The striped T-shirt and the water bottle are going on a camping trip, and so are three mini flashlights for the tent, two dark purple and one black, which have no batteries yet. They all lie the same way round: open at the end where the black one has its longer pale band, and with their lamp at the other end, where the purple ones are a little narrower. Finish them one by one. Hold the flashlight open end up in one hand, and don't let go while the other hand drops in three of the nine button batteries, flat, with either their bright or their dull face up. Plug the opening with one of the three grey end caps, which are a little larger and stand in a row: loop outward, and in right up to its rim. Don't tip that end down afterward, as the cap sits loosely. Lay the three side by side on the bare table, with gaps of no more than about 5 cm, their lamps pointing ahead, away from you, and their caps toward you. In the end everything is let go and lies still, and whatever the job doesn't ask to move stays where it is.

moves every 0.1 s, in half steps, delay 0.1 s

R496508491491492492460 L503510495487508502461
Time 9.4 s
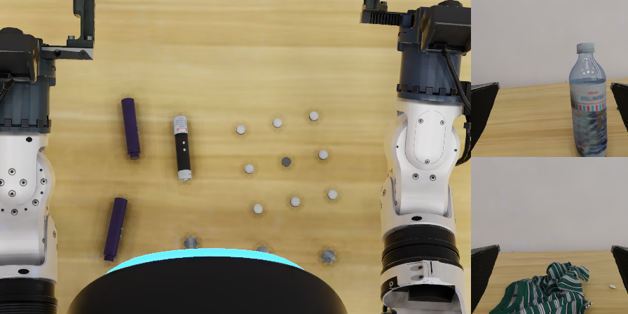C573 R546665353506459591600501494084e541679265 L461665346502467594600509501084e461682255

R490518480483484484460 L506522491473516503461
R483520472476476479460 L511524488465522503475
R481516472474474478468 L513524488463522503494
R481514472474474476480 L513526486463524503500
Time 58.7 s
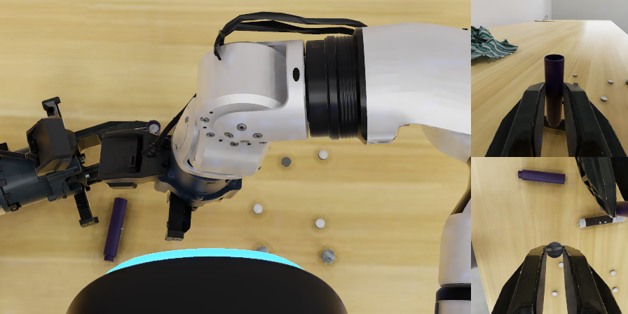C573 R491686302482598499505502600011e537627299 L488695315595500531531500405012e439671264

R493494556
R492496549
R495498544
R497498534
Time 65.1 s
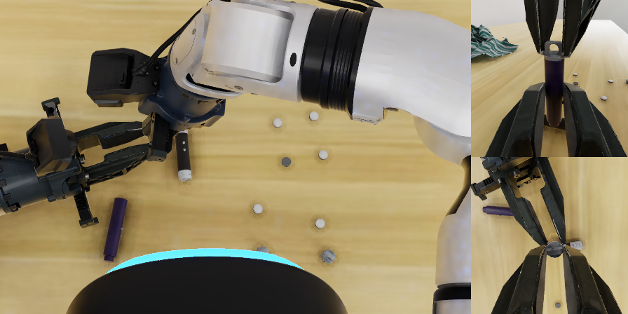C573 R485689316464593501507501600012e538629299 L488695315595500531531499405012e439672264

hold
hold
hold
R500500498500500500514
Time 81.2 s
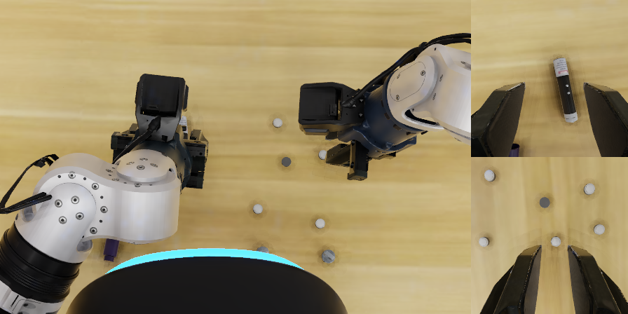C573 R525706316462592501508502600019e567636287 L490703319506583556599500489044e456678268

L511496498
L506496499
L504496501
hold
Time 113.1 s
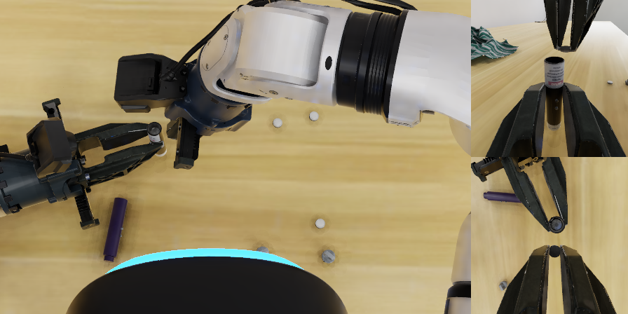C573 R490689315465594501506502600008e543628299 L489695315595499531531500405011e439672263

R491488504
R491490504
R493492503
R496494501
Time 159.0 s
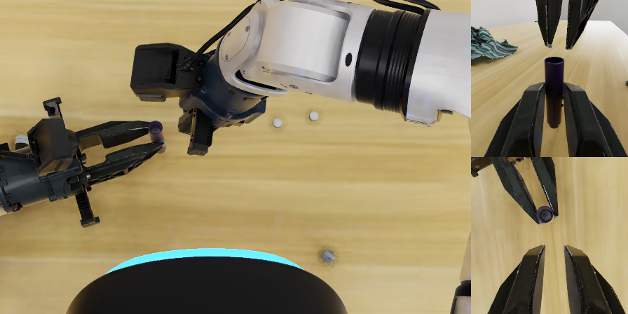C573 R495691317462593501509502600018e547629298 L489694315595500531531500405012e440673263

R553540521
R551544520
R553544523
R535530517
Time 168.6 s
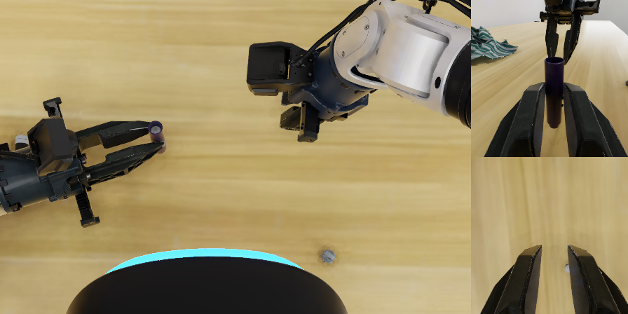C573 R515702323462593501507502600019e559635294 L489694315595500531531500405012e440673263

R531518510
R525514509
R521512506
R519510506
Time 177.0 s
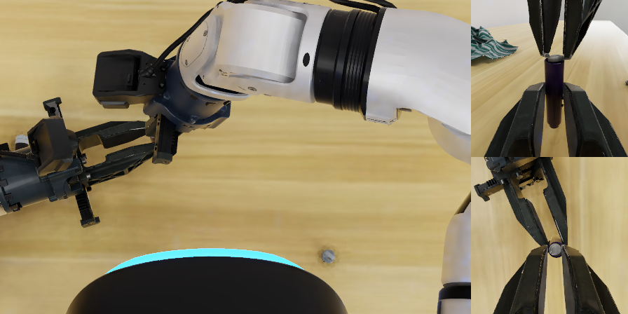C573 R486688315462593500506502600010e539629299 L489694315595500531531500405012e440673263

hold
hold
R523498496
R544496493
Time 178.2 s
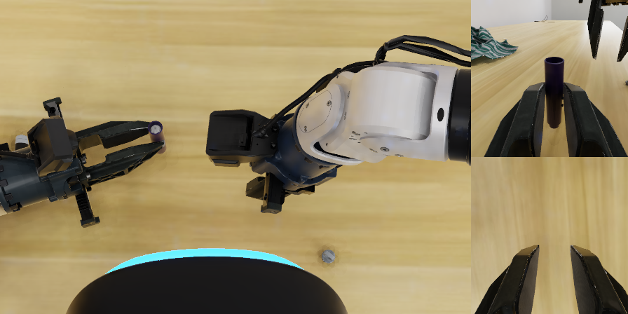C573 R509696304463593501509502600023e562632291 L489694315595500531531500405012e440673263

R543526460
R554532456
R536524462
R525518466
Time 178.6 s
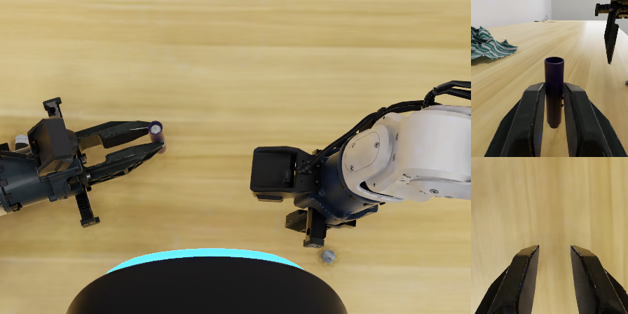C573 R517700299463593502509502600023e569633286 L489694315595500531531500405012e440673263

R524516470
R526516473
R520516473
R515514476
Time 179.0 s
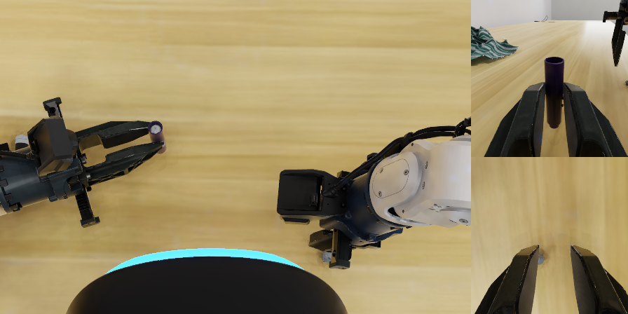C573 R522703296463593503509500600023e573633282 L489694315595500531531500405012e440673263

R513510478
R507506483
R506508481
R508510479
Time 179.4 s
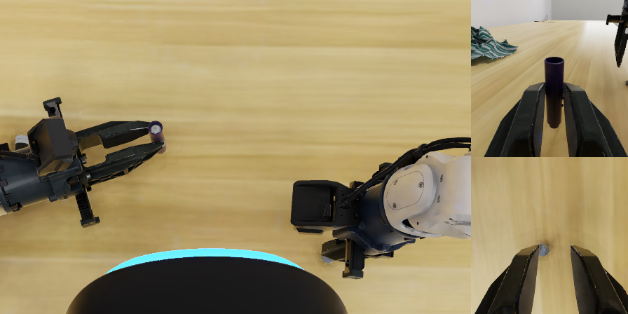C573 R523703295463593503508500600023e574633280 L489694315595500531531500405012e440673263

R511510478
R508508481
R504506482
R501504486
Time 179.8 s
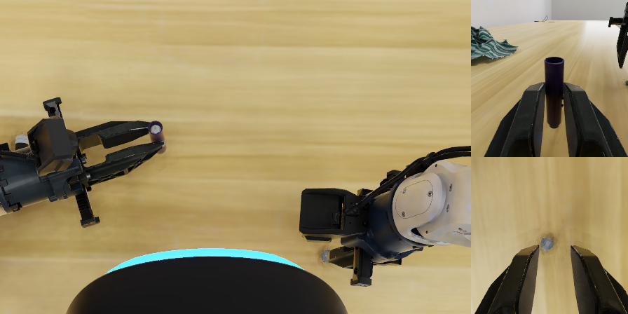C573 R525704294463593503508500600023e575633279 L489694315595500531531500405012e440673263

R499504485
R499504485
R498504487
R500502490
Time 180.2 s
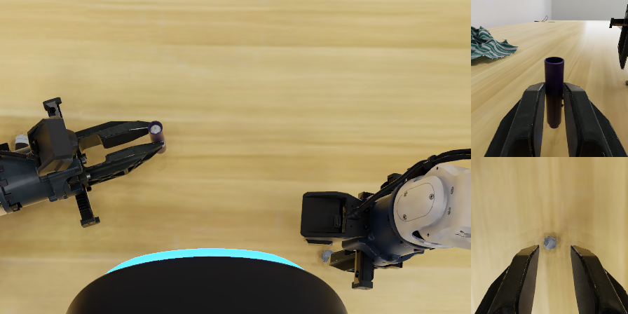C573 R525705292462593502508501600023e575633278 L489694315595500531531500405012e440673263

R499502494
R499500496
hold
hold
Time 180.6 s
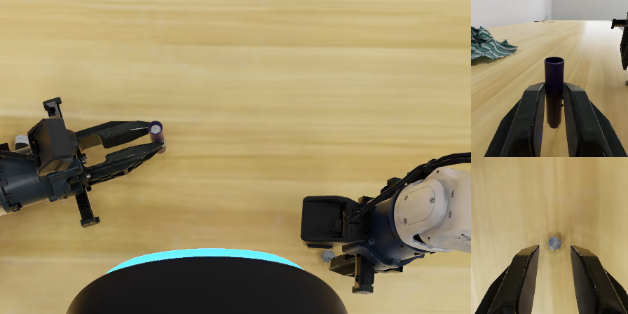C573 R525705292462592501508502600023e575634278 L489694315595500531531500405012e440673263

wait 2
R500510500
R500516500
R502520502
R501516506
R501516506
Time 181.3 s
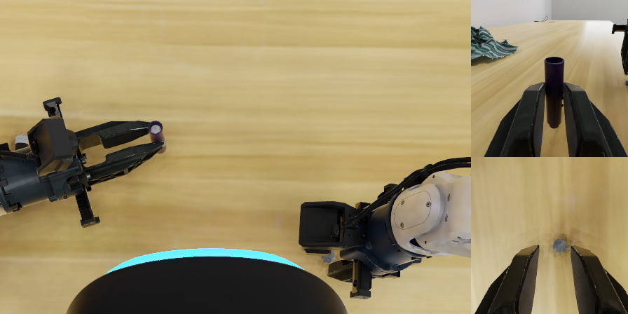C573 R525707291462592500507503600023e575635279 L489694315595500531531500405012e440673263

R501516506
R501516504
R501512504
R501508504
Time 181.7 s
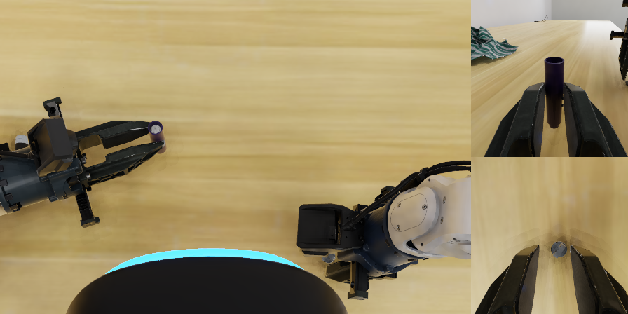C573 R524710291462592500507503600023e574637279 L489694315595500531531500405012e440673263

R501504504
hold
hold
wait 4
R500500500500500500484
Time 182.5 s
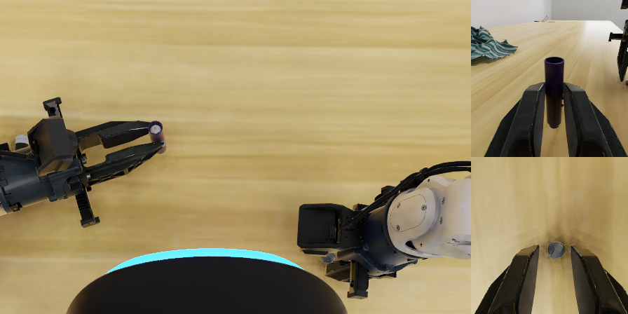C573 R525710292462593501507502600023e574637280 L489694315595500531531500405012e440673263

R500500500500500500484
R500500500500500500491
hold
hold
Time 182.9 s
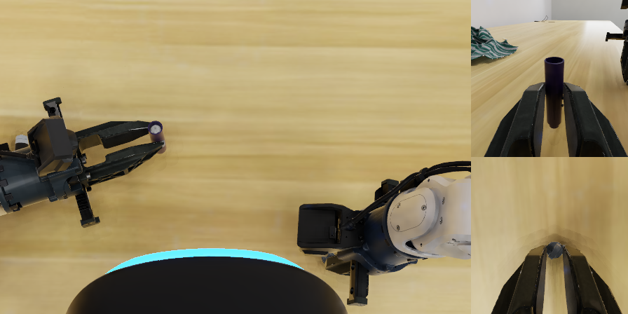C573 R525710292462593501507502600011e574636280 L489694315595500531531500405012e440673263

hold
R495480503501500496505
R493460505500500492500
R484424507497500483500
R480402506496502479500
R471392511493502474500
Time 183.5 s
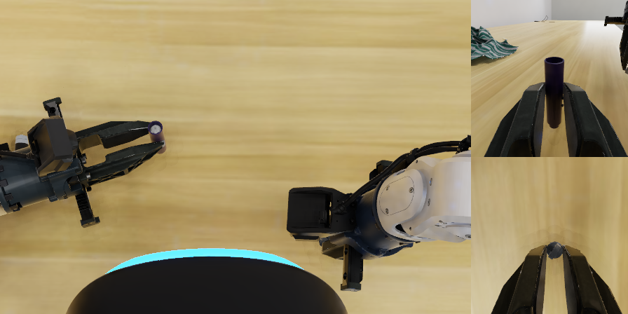C573 R521697296472596503506498600011e568629285 L489694315595500531531500405012e440673263

R463394513489502471500
R449428522490504480500
R443460531492506490500
R437482540496508499500
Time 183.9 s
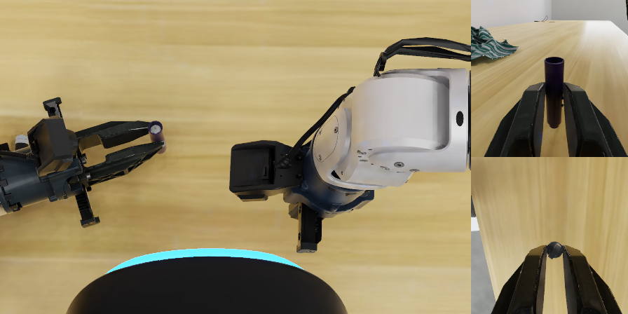C573 R514686299483599499505502600011e558622292 L489694315595500531531500405012e440673263

R458484536500506500500
R454490538
R444494544
R435496550
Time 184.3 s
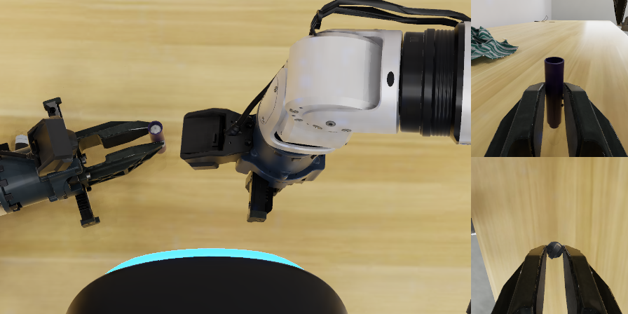C573 R504686304484599497505504600011e548622296 L489694315595500531531500405012e440673263

R455494544504506503500
R462494539504504503500
R466494536
R463494531
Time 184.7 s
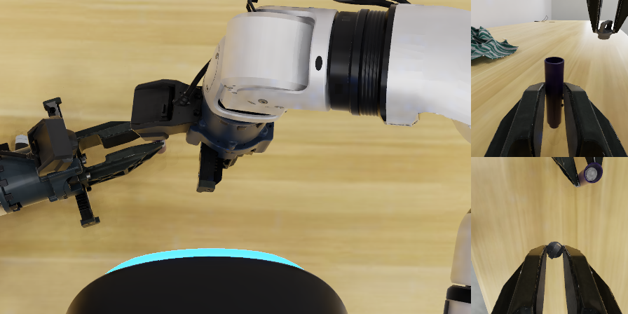C573 R496687310484599497506503600011e539623298 L489694315595500531531500405012e440673263

R472492529504504503500
R478492526504504503500
R481492523
R486492518
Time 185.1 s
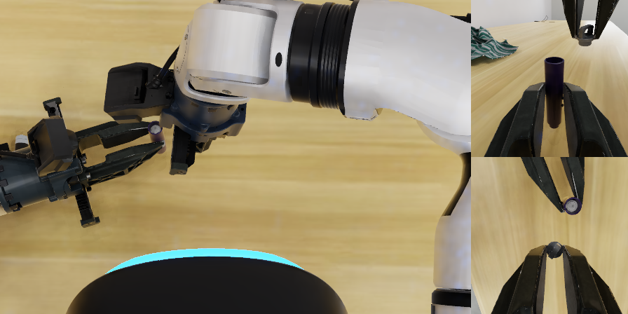C573 R493687312483599498507503600011e535623298 L489694315595500531531500405012e440673263

R489490516
R487492516
R482492517
R484492519
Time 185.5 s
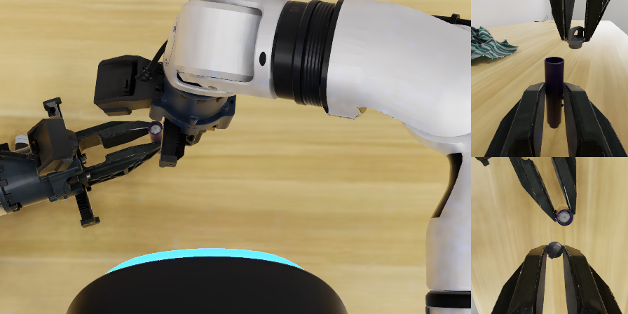C573 R490687314483599498507503600011e533623298 L489694315595500531531500405012e440673263

R489490516
R495490513
R498490510
R496490507
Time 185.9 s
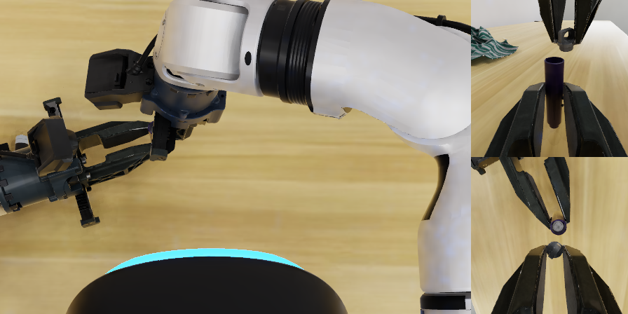C573 R489687315483599498507503600011e531623298 L489694315595500531531500405012e440673263

R498490508
R498490508
R499494506
R499496504
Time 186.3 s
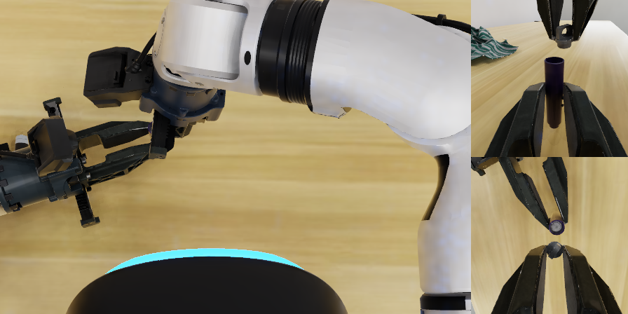C573 R489686315483599499507502600011e531623298 L489694315595500531531500405012e440673263

R499496504
hold
hold
hold
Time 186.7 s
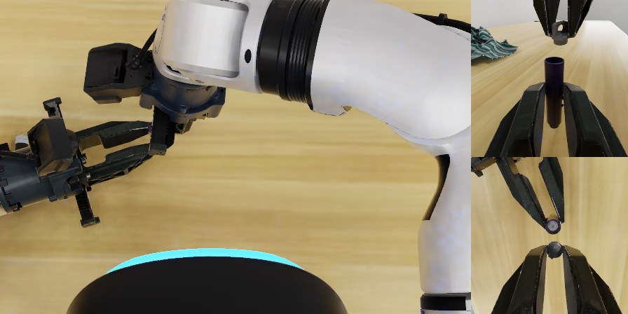C573 R489686316483598499507502600011e531623298 L489694315595500531531500405012e440673263

hold
R494504499
R490506498
R488508498
R487510495
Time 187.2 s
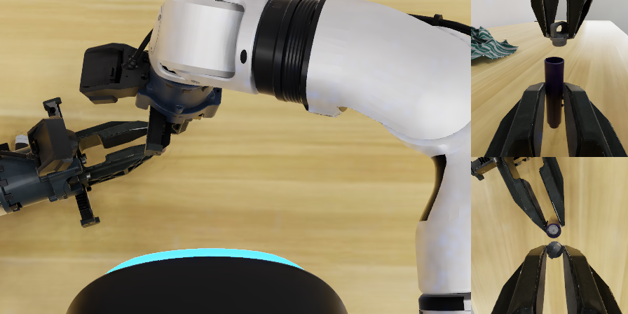C573 R488686315482598499507502600011e529623298 L489694315595500531531500405012e440673263

R487512495
R490510498
R494506499
R496504497
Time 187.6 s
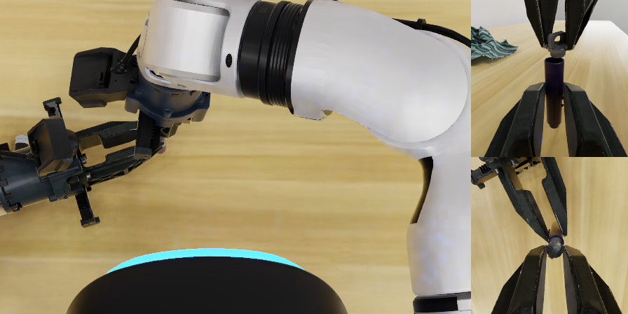C573 R486687316482598500508502600011e528624298 L489694315595500531531500405012e440673263

R500504498
R501504496
R499504496
R501504496
R501504496
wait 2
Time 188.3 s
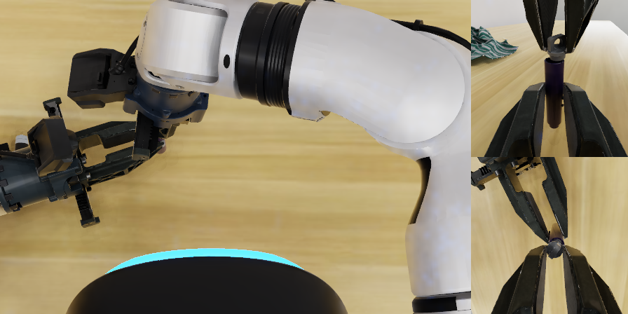C573 R486688315482598499507502600011e528624298 L489694315595500531531500405012e440673263

hold
R500504500
R500506502
R500506502
R502506502
R502504502
R500502500
